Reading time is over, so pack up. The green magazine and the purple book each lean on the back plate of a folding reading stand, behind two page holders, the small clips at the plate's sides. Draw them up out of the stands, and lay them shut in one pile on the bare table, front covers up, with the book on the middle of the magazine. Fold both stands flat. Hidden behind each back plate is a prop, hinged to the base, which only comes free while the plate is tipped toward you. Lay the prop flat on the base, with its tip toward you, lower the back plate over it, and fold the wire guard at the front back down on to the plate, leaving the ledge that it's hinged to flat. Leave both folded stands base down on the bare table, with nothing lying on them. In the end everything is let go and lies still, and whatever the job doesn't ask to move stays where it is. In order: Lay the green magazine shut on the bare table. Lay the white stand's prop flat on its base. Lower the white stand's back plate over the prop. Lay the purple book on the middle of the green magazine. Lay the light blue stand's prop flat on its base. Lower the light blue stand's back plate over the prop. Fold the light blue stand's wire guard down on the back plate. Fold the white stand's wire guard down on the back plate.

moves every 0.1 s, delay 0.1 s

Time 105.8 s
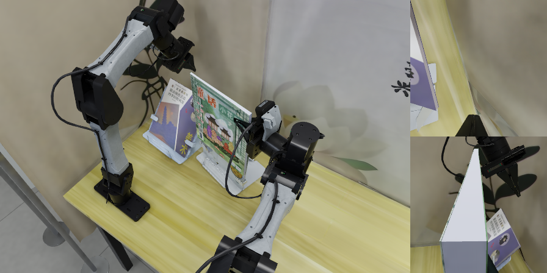C549 R524639390431498573572494569007 L496655456548584525560448561000

R505504505499503500494
R505503505500503499494
R505503505500503499494
R504502504
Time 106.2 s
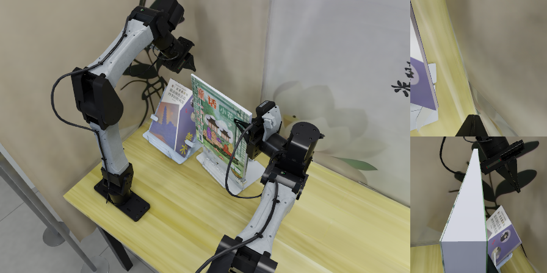C549 R524641391432499573573497568007 L496655456548584525560448561000

R503500502
hold
hold
hold
